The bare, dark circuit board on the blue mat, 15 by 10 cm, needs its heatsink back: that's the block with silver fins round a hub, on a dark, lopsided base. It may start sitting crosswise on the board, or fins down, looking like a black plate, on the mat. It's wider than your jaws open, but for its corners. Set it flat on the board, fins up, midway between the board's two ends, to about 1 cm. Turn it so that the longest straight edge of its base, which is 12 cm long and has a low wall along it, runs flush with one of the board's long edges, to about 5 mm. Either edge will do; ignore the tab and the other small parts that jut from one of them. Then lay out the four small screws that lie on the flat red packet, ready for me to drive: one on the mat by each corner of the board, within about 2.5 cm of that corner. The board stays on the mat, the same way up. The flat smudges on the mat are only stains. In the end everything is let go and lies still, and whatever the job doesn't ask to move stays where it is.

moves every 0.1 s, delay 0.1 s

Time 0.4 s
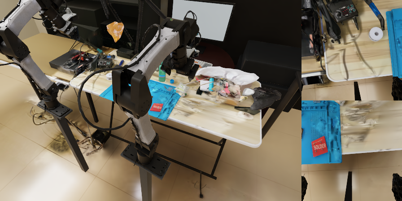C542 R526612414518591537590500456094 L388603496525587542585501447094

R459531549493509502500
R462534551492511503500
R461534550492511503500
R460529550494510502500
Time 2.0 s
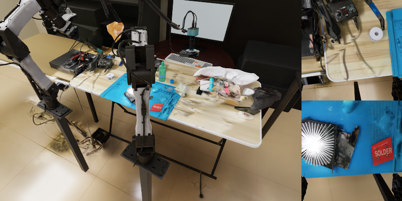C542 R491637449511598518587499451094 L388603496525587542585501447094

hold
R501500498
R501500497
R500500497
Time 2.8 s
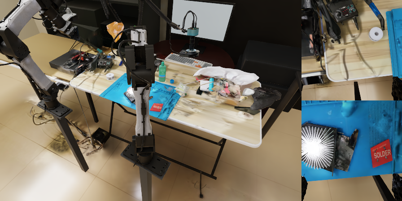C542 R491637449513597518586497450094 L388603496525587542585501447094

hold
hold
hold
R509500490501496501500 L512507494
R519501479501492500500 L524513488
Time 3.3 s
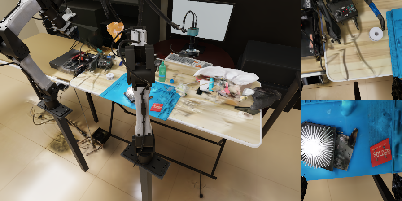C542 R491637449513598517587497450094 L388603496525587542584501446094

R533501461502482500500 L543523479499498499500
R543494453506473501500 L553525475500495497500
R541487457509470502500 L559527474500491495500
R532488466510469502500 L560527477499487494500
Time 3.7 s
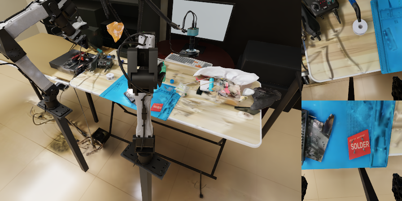C542 R506638432513598514592493462094 L406614485526590534580500440094

R519494480508474502500 L561527480499485493500
R511499487506479503500 L563530482498484493500
R502500496506485503500 L565535481496484494500
R498498500507490503500 L566535479496484493500
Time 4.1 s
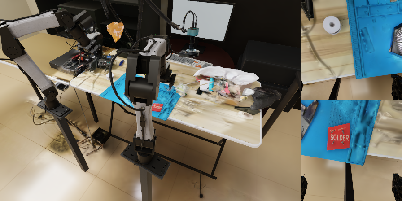C542 R513638426509598517598495479094 L426624475527591531583495445094

R495496503507493503500 L567534478496485493500
R495495504507495502500 L567534477496486493500
R496496503507497502500 L567534477496487493500
R496496503507497502500 L570531476496487492500
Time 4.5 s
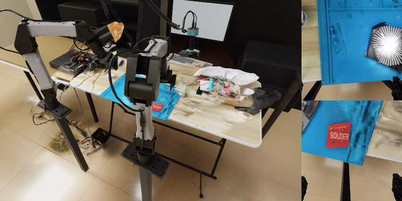C542 R512638426508598519599496483094 L446639465525593527587491452094

R497496503506498502500 L572526477498489491500
R498497503504499502500 L572526477499490491500
R499500503 L556530482499491496500
L542534486500492501500
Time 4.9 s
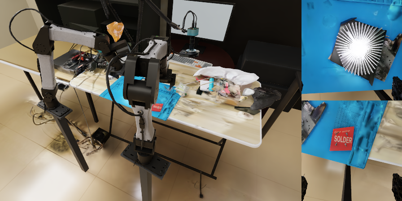C542 R512637426505597524599498485094 L466650456527593525589485458094

L523529495500494504500
L511523499501495505500
L504511502502497503500
L502503502502497501500
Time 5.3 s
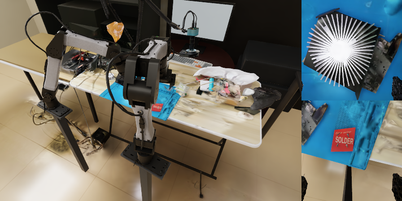C542 R511637427505597524599499485094 L471659455522595524591489461094

L502500502503498501500
L502500502503498501500
L502500502502498501500
L502500501
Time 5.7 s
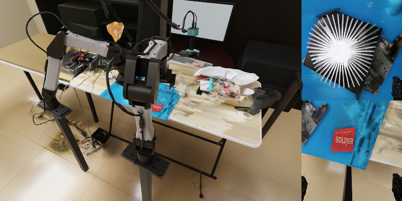C542 R512637427505597524599499485094 L472659455522594525592489462094

hold
L498503500
L497503499
L497502500
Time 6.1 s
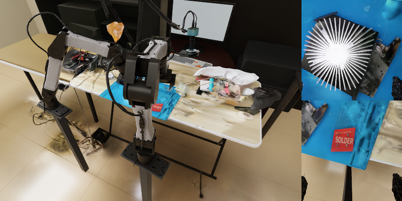C542 R512637427505597524599499485094 L473659455522594526592489463094

L498500500
L497500500
L498500500
hold
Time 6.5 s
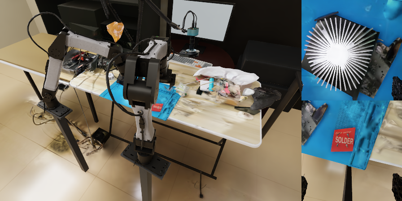C542 R512637427505597524599499485094 L473659455521594526592489463094

hold
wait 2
L498510498500500502500
L497520496499499504500
L495529495499499507500
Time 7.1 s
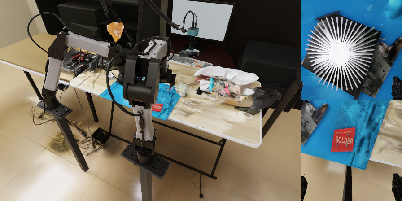C542 R512637427505597524599499485094 L472660455520594526592491463094

L494533495499499508500
L494530496499499507500
L495525498499499506500
L495519499500499504500
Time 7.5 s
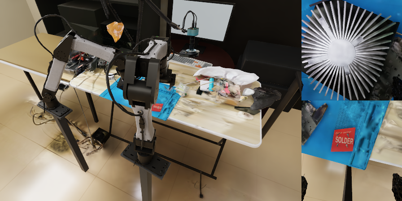C542 R512637427505597524599499485094 L471669454512596525593498464094

L496516499500500504500
L497510499
L498507499
L498504499
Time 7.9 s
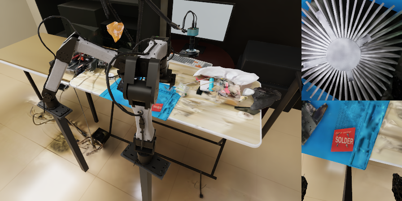C542 R512637427505597524599499485094 L470673454509596525593500464094

L499503499
L499502499
L499502499
L499502499
L498502500
L498502500
L499502500
L498502500
L499502500
L499502500
L499502500500500500466
L499502500500500500466
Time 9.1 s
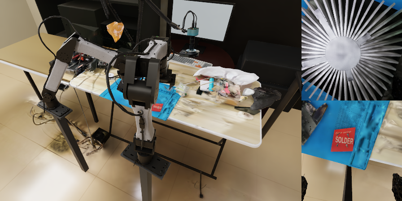C542 R512637427505597524599499485094 L470673453509596525593501464078

L499502500500500500482
L499501500499500500485
L499501500499500500485
L499501500499500500485
L499493501
L500484501
L502480505499510500490
L505475509499519500490
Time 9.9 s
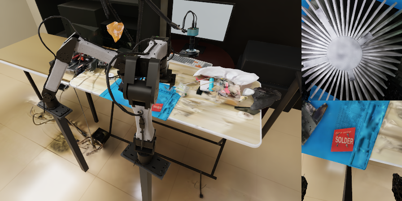C542 R512637427505597524599499485094 L470673454509596525593501463076

L507474510499533499490
L509473510498543499490
L511474508498550497490
L513475506497554496490
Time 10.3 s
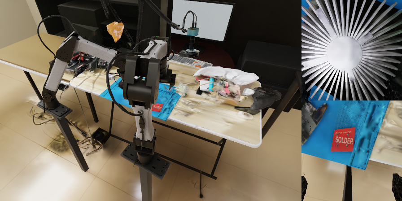C542 R512637427505597524599499485094 L469672458511597523577506437076

L514477503497556495490
L516477501496558494490
L516478500496558493490
L515478500496559493490
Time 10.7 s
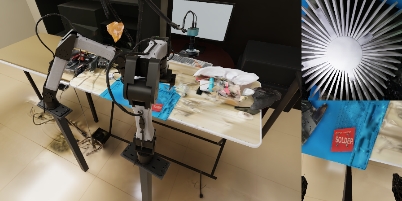C542 R512637427505597524599499485094 L470672461517598512538505408076

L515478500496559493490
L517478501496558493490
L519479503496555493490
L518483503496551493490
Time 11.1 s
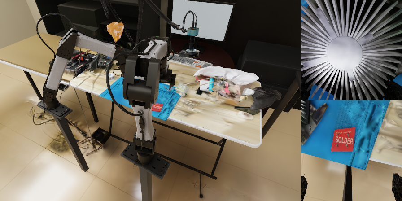C542 R512637427505597524599499485094 L471670464520598500488502401062

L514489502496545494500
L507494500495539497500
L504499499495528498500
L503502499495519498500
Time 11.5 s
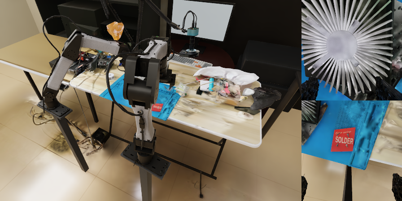C542 R512637427505597524599499485094 L476669467522597492454503411061

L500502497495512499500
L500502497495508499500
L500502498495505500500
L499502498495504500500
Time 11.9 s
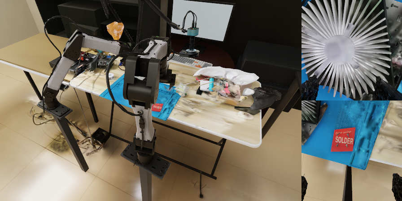C542 R512637427505597524599499485094 L476669466523597490447504415061

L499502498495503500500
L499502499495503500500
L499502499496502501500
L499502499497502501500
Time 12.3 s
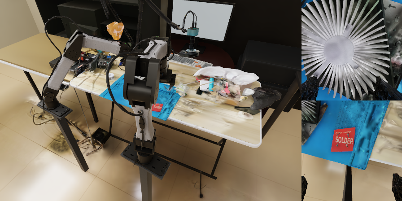C542 R512637427505597524599499485094 L476670466523596487446501416061

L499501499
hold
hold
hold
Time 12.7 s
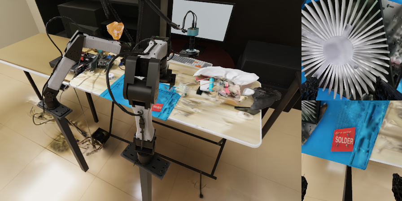C542 R512637427505597524599499485094 L476670466522596485445500417061

hold
L499496499500497500500
L499491499500493499500
L500489498500483496533
L500487497500473492533
L501487496500467489518
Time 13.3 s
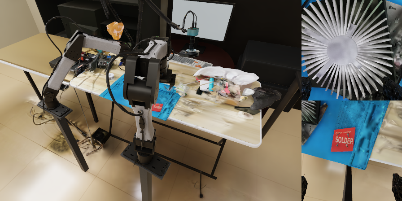C542 R512637427505597524599499485094 L474671465523596485453498412093

L509482500502464485500
L524469503504467479500
L527466503504470478500
L530462505505476478500
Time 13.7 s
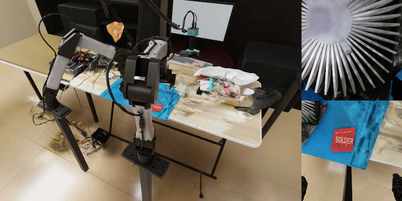C542 R512637427505597524599499485094 L469676462526596490480495402093

L529460505505480479500
L527460506506486481500
L524461506506490483500
L523461506506493484500
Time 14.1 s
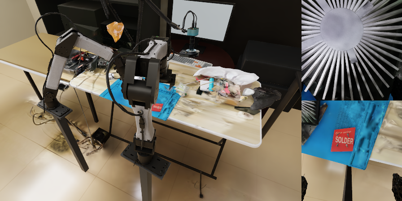C542 R512637427505597524599499485094 L471676462532595493493496400093

L521462506506495485500
L520462505506495486500
L519462505507496486500
L518464504506497487500
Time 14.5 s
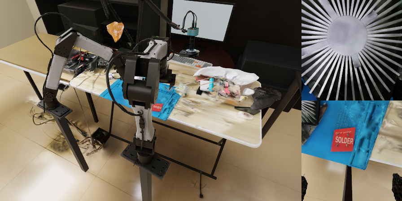C542 R512637427505597524599499485094 L472674462535593496496497400093

L515471504505498489500
L510483504503499493500
L504494502
L500502501
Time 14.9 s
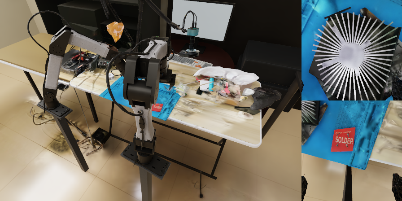C542 R512637427505597524599499485094 L477666463545589500497502400093

L499502500
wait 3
L499502497499499501500
L499503495499497501500
L498503493499496501500
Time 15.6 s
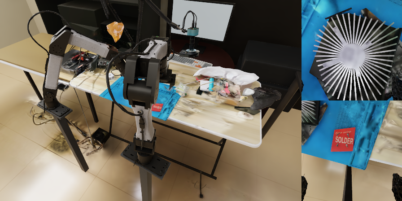C542 R512637427505597524599499485094 L476667463545590500498502400093

L498503492499496501500
L499501495499497501500
L501498498
L501497500
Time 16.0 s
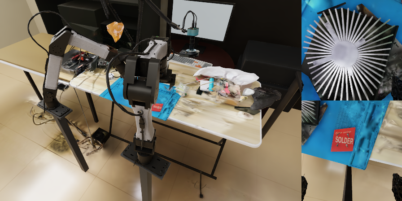C542 R512637427505597524599499485094 L476668461543590500500500400093

L501497500
L501497500
L501497500
L501497500
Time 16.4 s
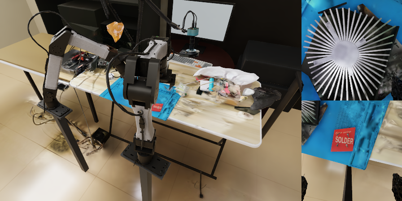C542 R512637427505597524599499485094 L476668461543590501501500400093

L501497500
L501498500
L501498500
L501498500
L501498500
L501498500
L500503500500500501500
L499509500500500502500
L499513499500500503500
L498517499499500504500
L498519499499500505500
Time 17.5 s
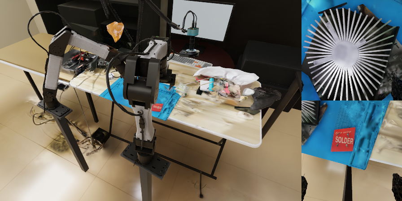C542 R512637427505597524599499485094 L476668461543590501501501400093

L497522500499500505500
L497522500499500505500
L496522499498500505500
L496522499498500505500
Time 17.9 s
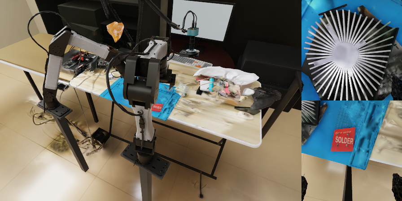C542 R512637427505597524599499485094 L476668461543590501501501400093

L496522499498500505500
L496522499498500505500
L496522499498500505500
L497519500499500505500
L498511500
L499503501
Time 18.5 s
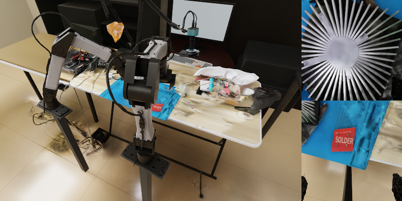C542 R512637427505597524599499485094 L475674460539592500501500400093

hold
L500498500
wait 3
L500499500500500500467
L500499500500500500467
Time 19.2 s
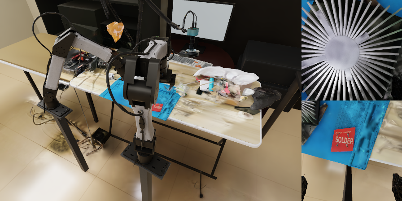C542 R512637427505597524599499485094 L475673461539592501501500400078

L500499500500500500482
L500499500500500500485
L500499500500500500485
L500499500500500500485
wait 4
L500491501500501499490
L500484502500502499490
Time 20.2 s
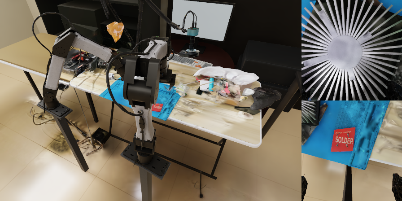C542 R512637427505597524599499485094 L475673461538592501501500400076

L500481504500514499490
L501479506500526498490
L502481506499537497490
L500488507498542498490
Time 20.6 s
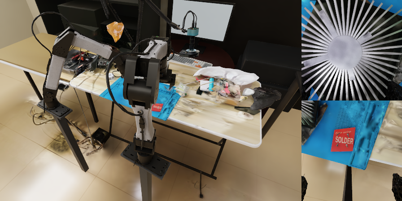C542 R512637427505597524599499485094 L476667462538593496485502401076

L496500504497541500490
L493509499496538501490
L492514494495529501490
L493516493495520500490
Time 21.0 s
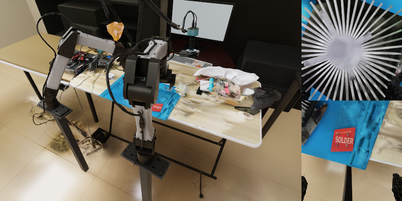C542 R512637427505597524599499485094 L476668467533593486455503411076

L496511493495513499490
L498506494495508498490
L498503495495505498490
L498503496495504498490
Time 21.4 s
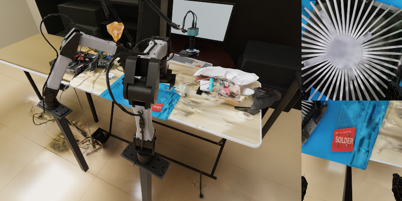C542 R512637427505597524599499485094 L475670466532593483448503415076

L498503496495503499490
L498503496495503499490
L498503496495502499490
L498504497496502500490
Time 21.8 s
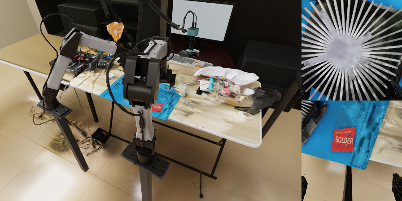C542 R512637427505597524599499485094 L475669466533593481446502416076

L498504497497501500490
L498505497
L498503498
L499502499
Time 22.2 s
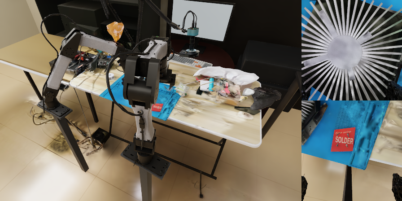C542 R512637427505597524599499485094 L475670465532592478445499417076

hold
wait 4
L496500497
L491501493
L489500491
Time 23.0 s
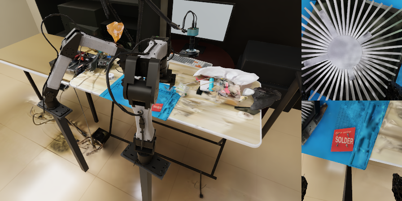C542 R512637427505597524599499485094 L473673464531592477445497417076

L491494491
L491495492
L490497493
L493497494
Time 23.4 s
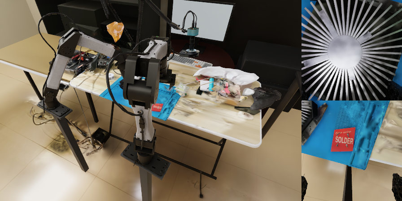C542 R512637427505597524599499485094 L471674463534591478445500417076

L493497495
L494497495499498503490
L494497495499498503490
L494497495499498503490
L494497495499499503490
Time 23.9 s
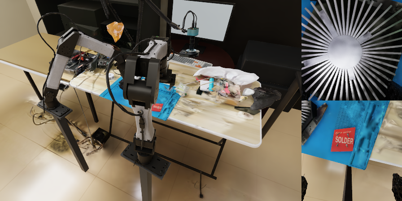C542 R512637427505597524599499485094 L471674463534591478445500416076

L495497496
L495496496
L495496496
L495497496
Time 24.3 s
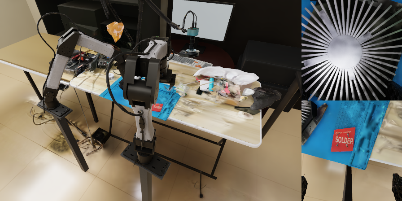C542 R512637427505597524599499485094 L471674463534591478446499416076

L496497497
L498497499
L500498501
L501498502
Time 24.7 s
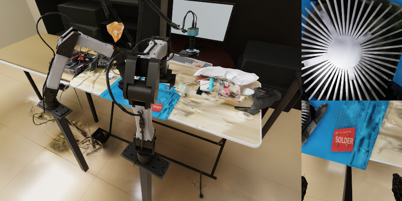C542 R512637427505597524599499485094 L470673462532592477446497416076

L502498502
L502498502
L502498502
L502498502
L502498502
L502498502
L502498502
R501510506500498499460 L501501502
R501520512499496499460 L501505502
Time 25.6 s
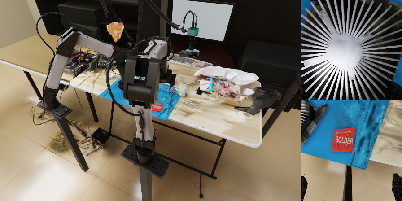C542 R512637427505597524599499485075 L470673462532592477446497416076

R502539522497490498460 L501505502501500499519
R503554531496484496467 L501505502501500499519
R503560535497480495477 L501505502501500499515
R502559537500478495493 L501504502
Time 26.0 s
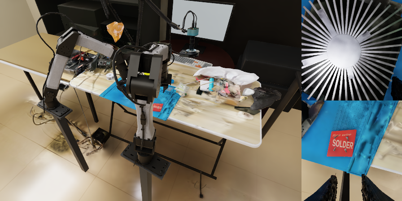C542 R512652432503599516600498494022 L469673461531592477446497416093

R502550530499482496500 L501504502
R502543522496486497500 L502503502
R500533513495491498500 L504492503502500496500
R499523507496493499500 L504483503503500494500
